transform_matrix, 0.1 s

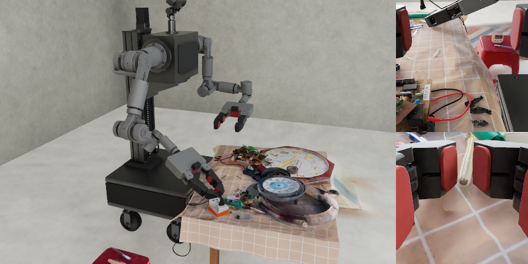R 501 -431 22, 84 -31 -45, -35 -94 -1, 23. L 380 52 183, -1 -99 -17, -100 1 -5, 106. Base. Camera 956 -1812 861, -35 87 -34, 93 37 0
right matrix: 0.414 -0.354 0.838 0.501 -0.165 -0.935 -0.314 -0.431 0.895 -0.009 -0.446 0.022; gripper: 0.023
left matrix: -0.050 -0.999 -0.006 0.380 -0.170 0.014 -0.985 0.052 0.984 -0.048 -0.171 0.183; gripper: 0.106
base: 0.000 0.000 0.000

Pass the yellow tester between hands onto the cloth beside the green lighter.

right matrix: 0.410 -0.360 0.838 0.502 -0.166 -0.933 -0.319 -0.433 0.897 -0.008 -0.442 0.021; gripper: 0.003
left matrix: -0.049 -0.999 -0.006 0.381 -0.170 0.014 -0.985 0.052 0.984 -0.048 -0.171 0.183
